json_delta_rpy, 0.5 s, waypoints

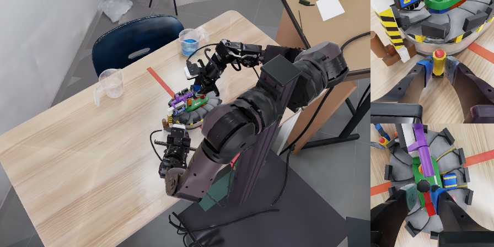R 320 -13 121, 13 49 -86, 96 -28 -2, 14. L 263 91 34, 62 -70 -34, -75 -66 0, 14. Camera -261 462 1105, 43 -31 -85, -59 -81 0

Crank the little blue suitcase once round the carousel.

{"right": {"position": {"x": 19.0, "y": -7.5, "z": 0.9}, "rotation": {"roll": -0.9, "pitch": -1.0, "yaw": -1.8}, "grip": 0.00}, "left": {"position": {"x": 0.2, "y": 0.4, "z": 0.2}, "rotation": {"roll": -0.1, "pitch": 0.0, "yaw": 0.0}, "grip": 0.00}}
